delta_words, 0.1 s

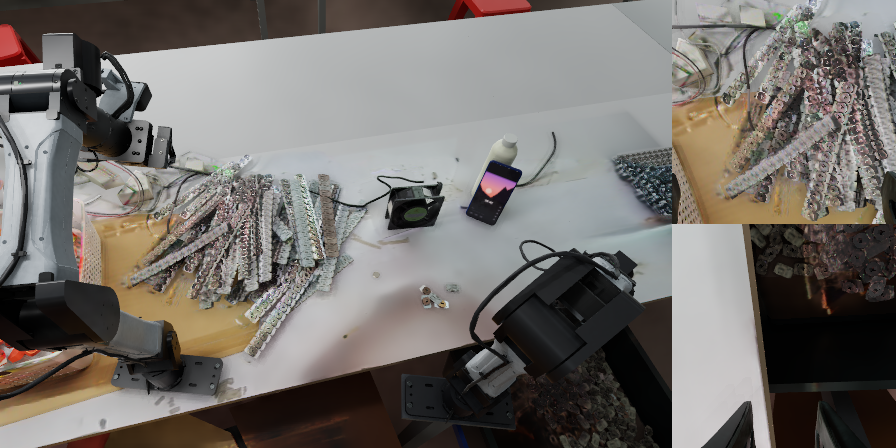R 451 806 307, 7 100 4, 17 3 -98, 32. L -319 519 501, 4 87 49, 100 0 -9, 98. Camera 842, 2 82 57, 100 -3 0

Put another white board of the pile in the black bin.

R left 38 up 9 away 14 tipnear 1 cw 7 tipleft 1 open 1 L right 0 tipaway 0
